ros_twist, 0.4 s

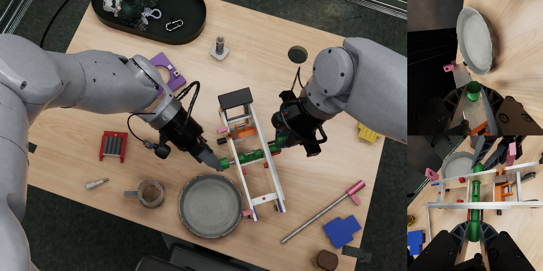R 370 -49 86, -32 23 -92, 79 60 -13, 10. L 294 54 59, -29 -82 -49, 46 33 -83, 24. Camera 93 23 937, 27 9 -96, 33 -95 0

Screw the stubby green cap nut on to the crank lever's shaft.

right_twist: {linear: {x: -0.002, y: 0.002, z: 0.002}, angular: {x: -0.05, y: -0.02, z: -0.06}}
right_gripper: {position: 0.000}
left_twist: {linear: {x: 0.000, y: 0.000, z: 0.000}, angular: {x: 0.00, y: 0.00, z: 0.00}}
left_gripper: {position: 0.000}
